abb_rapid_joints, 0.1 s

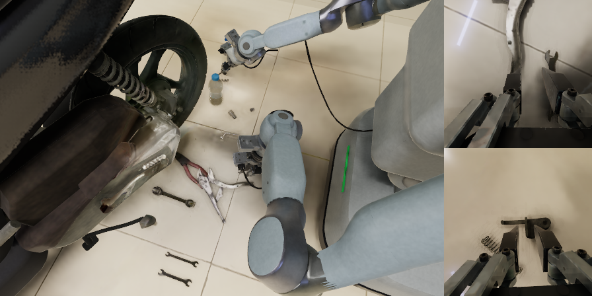R joints -35 60 -12 47 78 -20 31, 568 -435 27, 43 -25 -87, -50 -87 1, 19. L joints 24 -66 64 -90 -123 -16 -71, 324 46 72, 18 8 -98, 43 -90 0, 23. Camera 297 408 956, 14 -43 -89, -95 -31 0
T_ROB_R: MoveAbsJ [-35.4,59.6,-11.7,46.6,78.1,-20.5,30.9], vmax, fine, tool0;
T_ROB_R: g_MoveTo 18.7;
T_ROB_L: MoveAbsJ [23.5,-65.5,63.6,-90.0,-123.2,-16.1,-70.8], vmax, fine, tool0;
T_ROB_L: g_MoveTo 23.5;

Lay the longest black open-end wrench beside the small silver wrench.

T_ROB_R: MoveAbsJ [-39.0,55.7,-9.5,57.7,81.1,-22.6,37.2], vmax, fine, tool0;
T_ROB_R: g_MoveTo 19.3;
T_ROB_L: MoveAbsJ [26.3,-73.4,64.2,-85.4,-121.2,-22.1,-73.7], vmax, fine, tool0;
T_ROB_L: g_MoveTo 24.0;
